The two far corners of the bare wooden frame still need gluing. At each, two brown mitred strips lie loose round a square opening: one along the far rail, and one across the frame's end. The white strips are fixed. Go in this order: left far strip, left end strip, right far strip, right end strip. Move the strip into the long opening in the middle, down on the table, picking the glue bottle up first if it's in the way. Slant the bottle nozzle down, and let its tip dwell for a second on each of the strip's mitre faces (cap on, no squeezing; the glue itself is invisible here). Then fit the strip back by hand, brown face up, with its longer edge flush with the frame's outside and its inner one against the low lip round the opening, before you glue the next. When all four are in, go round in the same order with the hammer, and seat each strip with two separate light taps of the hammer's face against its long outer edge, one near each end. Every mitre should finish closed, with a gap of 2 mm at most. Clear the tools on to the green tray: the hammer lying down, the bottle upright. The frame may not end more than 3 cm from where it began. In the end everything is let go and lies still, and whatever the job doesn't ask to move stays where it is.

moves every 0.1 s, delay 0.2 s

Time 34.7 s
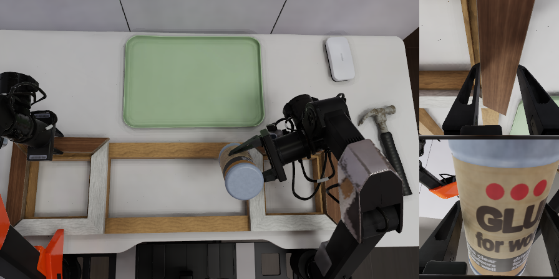C577 R520679273409524467540543420068 L418709292512599499498501600036

L497502500
L497500500
L497498499
L497497499
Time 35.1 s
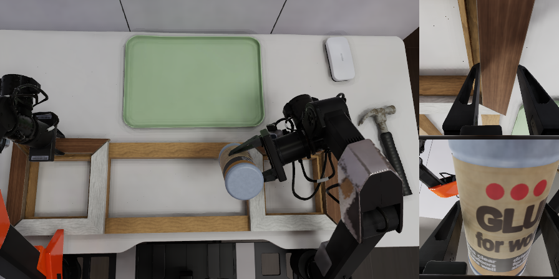C577 R520679273409524467540543420068 L418712292512599499498501600036

L497497499
L497497499
L497498500
L498498500
hold
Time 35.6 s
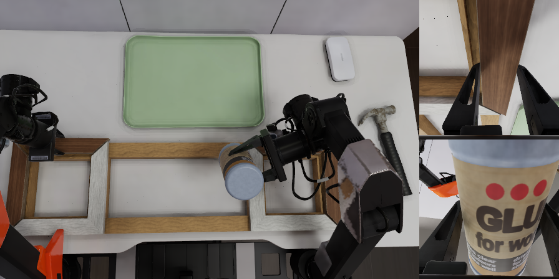C577 R520679273409524467540543420068 L418712292513599499497501600036

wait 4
L499501497500500499490
L498502494500499498490
L499502493
L499502493
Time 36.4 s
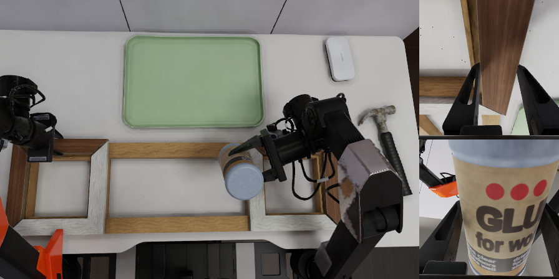C577 R520679273409524467540543420068 L417712291513599499497501600036

L502502493
L504501494
L505501496
L506502496
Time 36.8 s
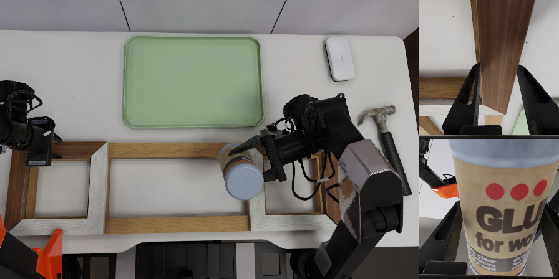C577 R520679273409524467540543420068 L417712289514599501496499600036

L504502496
L502502496
L501502496
L500502496
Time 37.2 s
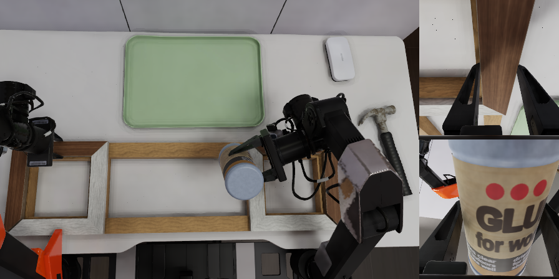C577 R520679273409524467540543420068 L417712289514599502496499600036

L500502496498500500521
L501502496498501500521
L501501497498501499516
hold
hold
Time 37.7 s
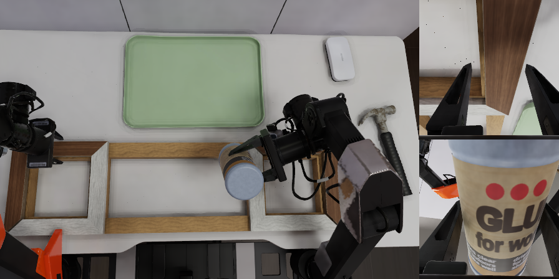C577 R520679273409524467540543420068 L417712288514599500497500600055

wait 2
L500486502
L499472504
L495475501503508501500
L491485495505516501500
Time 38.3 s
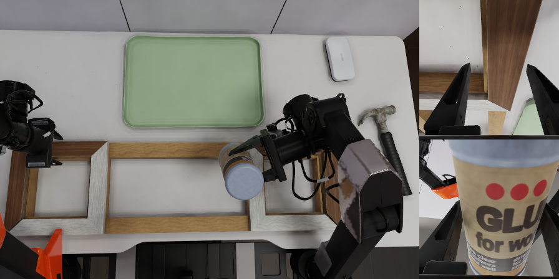C577 R520679273409524467540543420068 L418709288514599498497502600056

L489493488504517501500
L488496487504517502500
L489498487504517502500
L489498487505517502500
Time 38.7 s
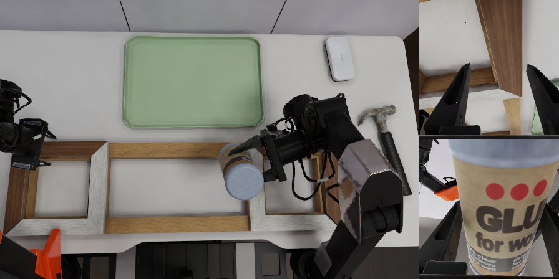C577 R520679273409524467540543420068 L415704286514599500519497598056

L488498487504517503500
L489498487504517503500
L489499487504517502500
L489499486504517502500
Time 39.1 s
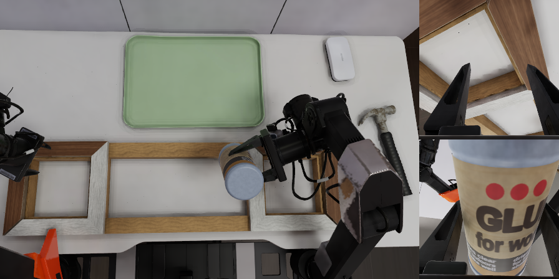C577 R520679273409524467540543420068 L410704281511599502545493589056

L488498487503517503500
L488498487503517503500
L489499488503517503500
L489499487503517503500
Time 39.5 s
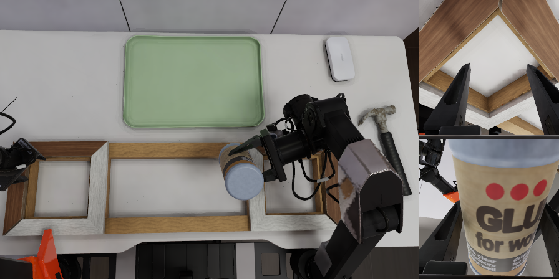C577 R520679273409524467540543420068 L406704277509600503564491576056

L489499487503518503500
L489499487503517503500
L489499487502517503500
L489499487502517503500
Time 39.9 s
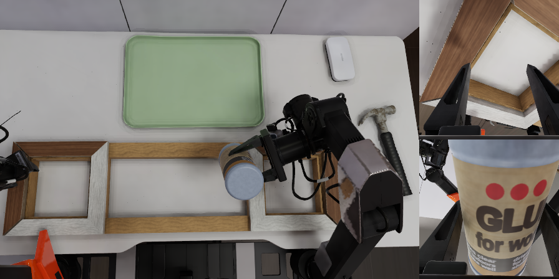C577 R520679273409524467540543420068 L402704272507600505585492552056

L489499487502517503500
L489499488502515503500
L493499492501509502500
L494499493501508502500
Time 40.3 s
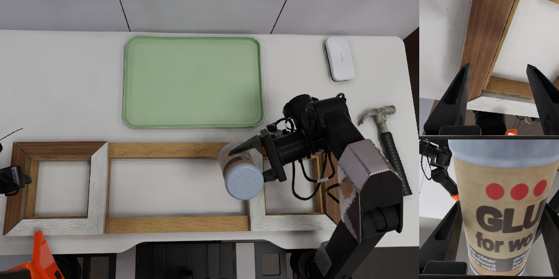C577 R520679273409524467540543420068 L398704267505600506596494528056

L494499494501509502500
L494499493501508502500
L495499494501507502500
L495500494500507502500
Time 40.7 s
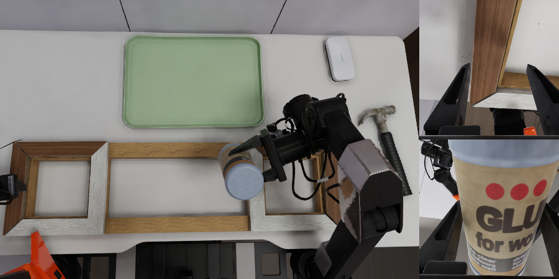C577 R520679273409524467540543420068 L395704264503600506599496515056

L495500494500508502500
L496500496500505501500
L498499498
hold
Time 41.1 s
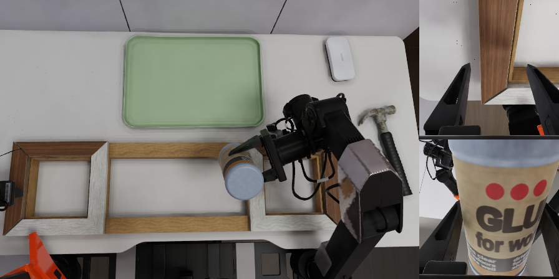C577 R520679273409524467540543420068 L394704262502600506600498504056

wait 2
L500510500501501501500
L500520500
L501523499
L501520499499500501500
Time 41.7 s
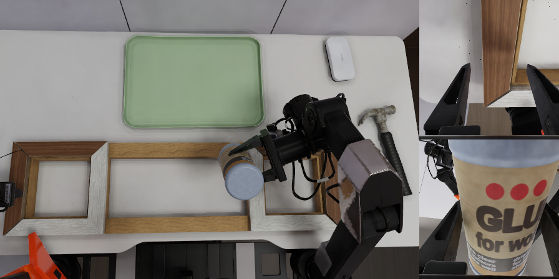C577 R520679273409524467540543420068 L393706262501600507600499503056

L501512499499500501460
L502505499499501500460
L501501500500500500472
L501501500500500500479
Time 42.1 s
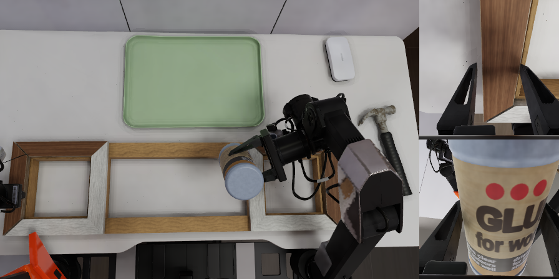C577 R520679273409524467540543420068 L393712262500600507600500504040

L501501500500500500479
L500501500500500500479
L500492500
L501483500
L500479501
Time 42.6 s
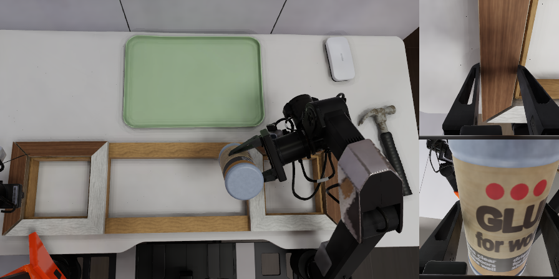C577 R520679273409524467540543420068 L393712262500600507600500504037

L499479502501501500490
L499486501
L499494501
L499498500
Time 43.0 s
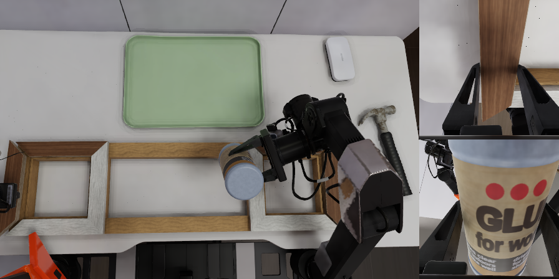C577 R520679273409524467540543420068 L393706262500600506600499503037

hold
hold
hold
hold
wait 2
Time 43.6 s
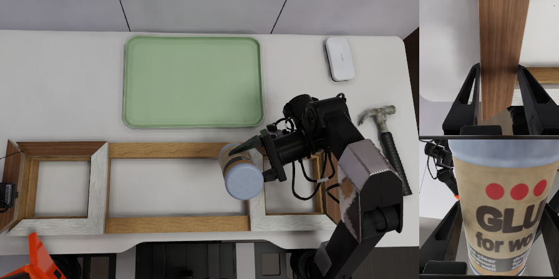C577 R520679273409524467540543420068 L393705262500600506600500503037

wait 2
L511500501500505500490
L521500502500511500490
L532500503499517500490
L537500503499519500490
L524500501500512500490
L524500501500512500490
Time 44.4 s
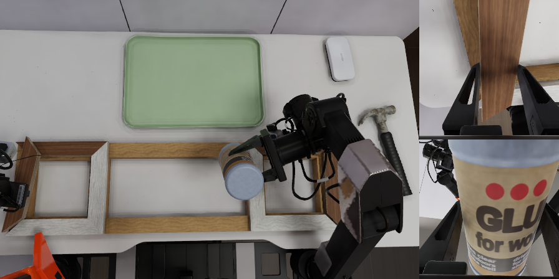C577 R520679273409524467540543420068 L402704263501600506599500487037

L532500502499516500490
L525501502499513499490
L525501502500513499490
L531501503500517500490
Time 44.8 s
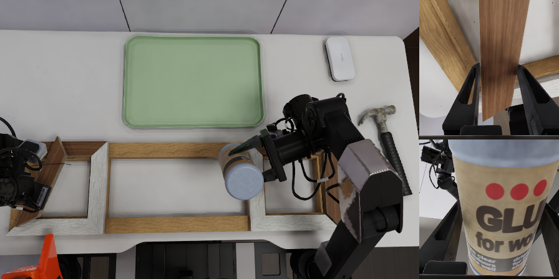C577 R520679273409524467540543420068 L412704264502600506595499469037

L524501502500513500490
L525501503499512500490
L532501504499516500490
L524502503499513500490
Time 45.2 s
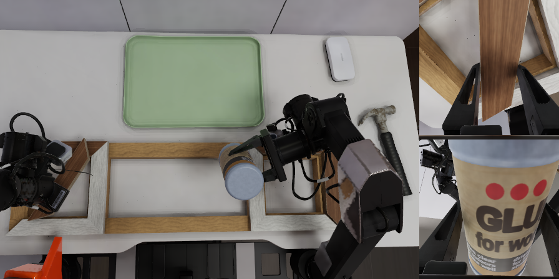C577 R520679273409524467540543420068 L422704265504600505588499452037

L524502502499513500490
L532502502499516500490
L525502502499512500490
L525502502499513500490
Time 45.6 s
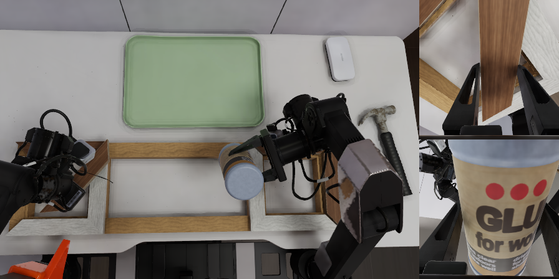C577 R520679273409524467540543420068 L432704267505600505578500437037

L531502503499517500490
L524502502499512500490
L525503502499512501490
L532502502499517501490
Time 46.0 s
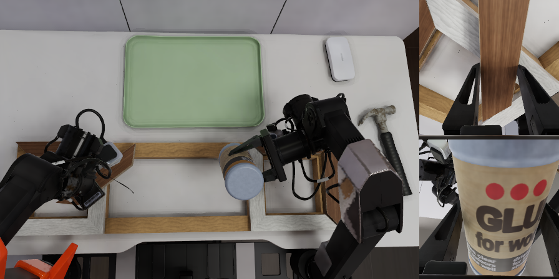C577 R520679273409524467540543420068 L442704268506600504564499423037

L525503501499513500490
L525504501499512501490
L532503502500516501490
L526502502500512500490
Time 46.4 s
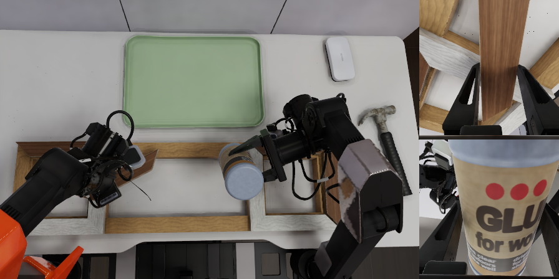C577 R520679273409524467540543420068 L452704269506600503550499413037

L526504502499512500490
L531503502499517501490
L525503502499512500490
L526505502499512501490
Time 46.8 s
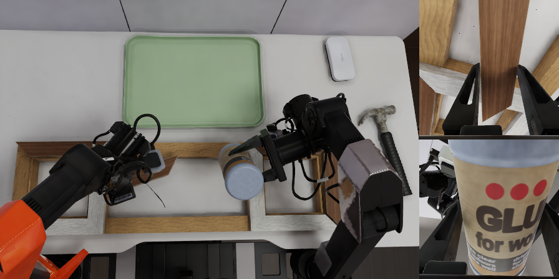C577 R520679273409524467540543420068 L462703270507600503532500405037

L532504502500517501490
L526503501500512500490
L517518500499507501490
L515531500499508501490
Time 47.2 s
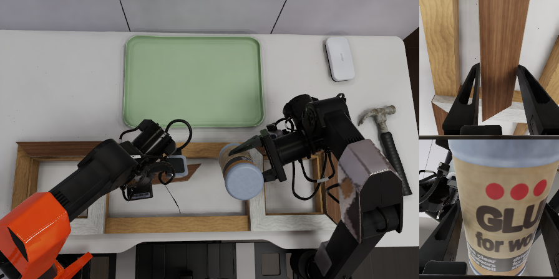C577 R520679273409524467540543420068 L472703272508600502515501401037

L512525499499506501490
L505527497498502502490
L502530498
L500527497
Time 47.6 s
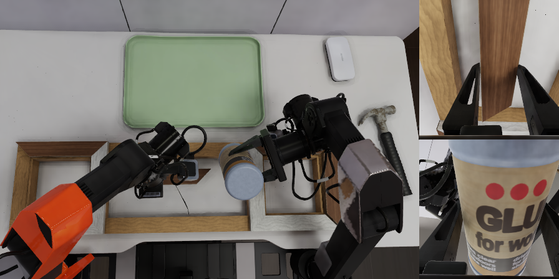C577 R520679273409524467540543420068 L477711273508600501505501400037

L499522497
L500512498499501501521
L501506498499501501521
L501503498500500500515
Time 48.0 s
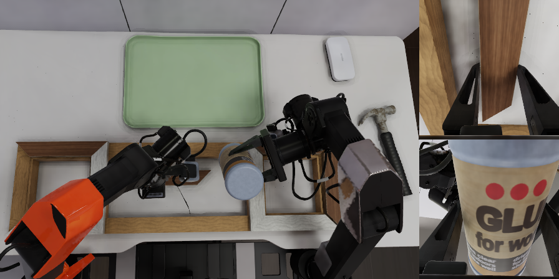C577 R520679273409524467540543420068 L478719273507600501505500400039

L501502498
L501502498
L501501498
hold
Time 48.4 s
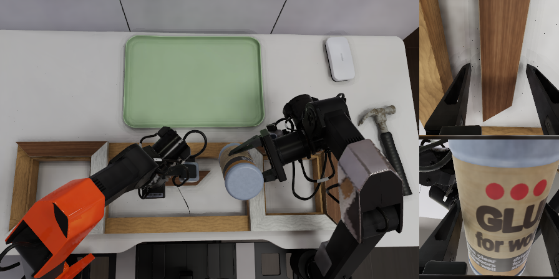C577 R520679273409524467540543420068 L478720273507600501505500400056

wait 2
L500486500
L500470500
L501474502
L490478502
L477478501
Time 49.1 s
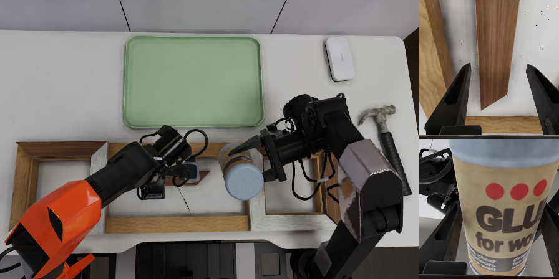C577 R520679273409524467540543420068 L478715272507600500505500400056

L471475502500500500500
R496503492501497498490 L467482502
R493506485502494497490 L464490502
R490507479504493497490 L461494501
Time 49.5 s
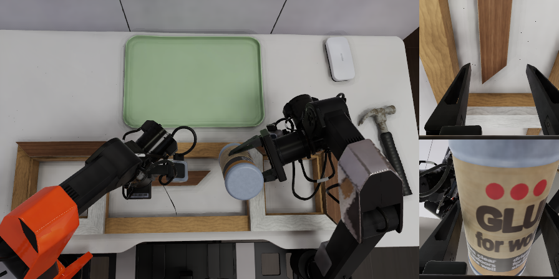C577 R520679273409524467541543420068 L470707272506600500503499400056

R492504485503495499490 L473495501
R491504480505494499490 L473495501
R488508474505492497490 L467495501
R485510467506490497490 L461495501
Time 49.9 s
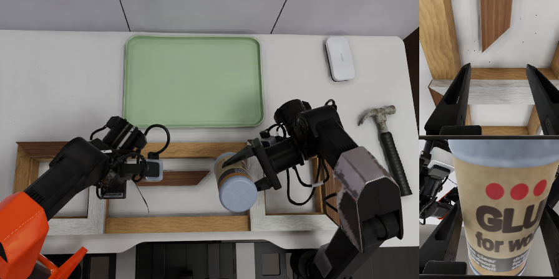C577 R517682267412528461548545424068 L457705272506600499503499400056

R489505476505493499490 L473495501
R491505478505494499490 L474496501
R490507479505494499490 L471497501
R490508478505494499490 L471497500
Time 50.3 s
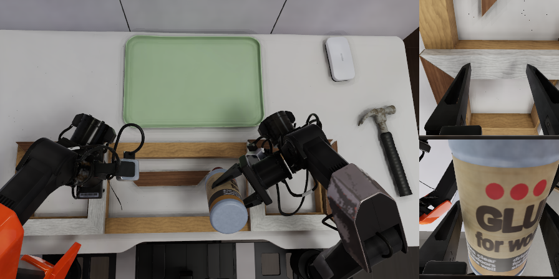C577 R512685257418534454557546432068 L445704272506600500503499400056

R491506482505495499490 L477496500
R494503487504496500490 L483497500
R496504493503497501490 L486498500
R497507497 L487498499
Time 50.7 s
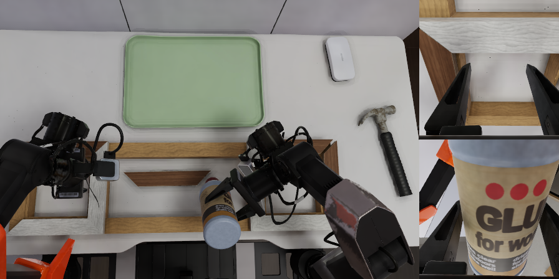C577 R509689250422538451562548438069 L436704272507600500503500400056

R498508499 L489498499
R498508500 L490498499
R498507500 L491499499
R498508500 L491499500
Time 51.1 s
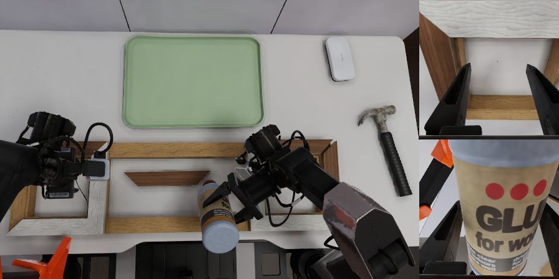C577 R508690249422538450563549440069 L432703272507600500503500400056

R498508499 L491499500
R498506500 L494499499
R498503500 L497499499
R498502500 L498499499
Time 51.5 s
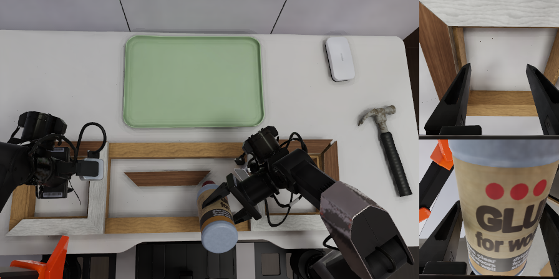C577 R508693249422538450563549440069 L429703272507600500503500400056

L498499499
hold
hold
hold
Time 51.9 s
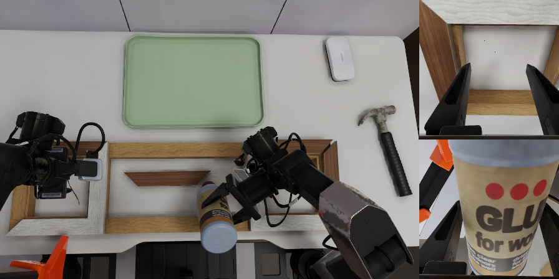C577 R508693249422538450563549440069 L428703272507600500504500400056

hold
hold
hold
hold
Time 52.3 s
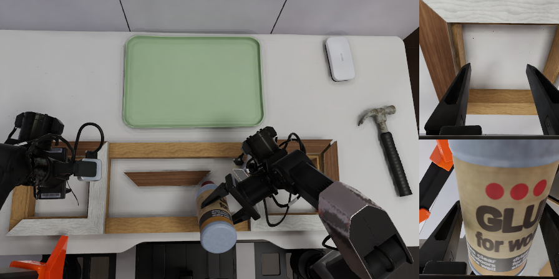C577 R508693249422538450563550440069 L428703272507600500504500400056

R498500503501500500490
R495500506
R493499508
R493499508
R496500506
R498500503
